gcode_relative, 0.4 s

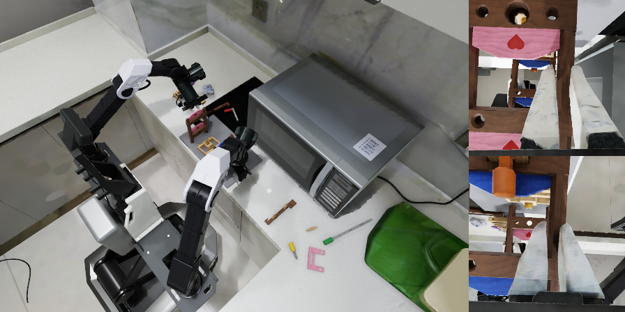R 352 -73 107, 0 62 -79, -100 0 0, 14. L 436 120 104, 1 -75 -66, 100 1 0, 14. Camera 37 -514 989, 35 39 -85, 74 -67 0

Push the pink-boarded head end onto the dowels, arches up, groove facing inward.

T1 G91 G1 X0.9 Y-13.7 Z0.4 A7.4 B-0.5 C0.0 S0.0
T2 G91 G1 X-0.9 Y-18.7 Z1.3 A0.3 B-0.2 C0.5 S0.0
